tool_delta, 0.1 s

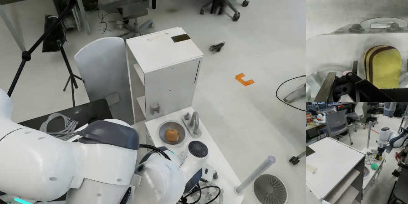R 144 1005 320, -3 100 -2, -41 0 91, 76. Camera 1029, 0 78 62, 100 0 0

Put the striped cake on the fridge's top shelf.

R501500499500500501499
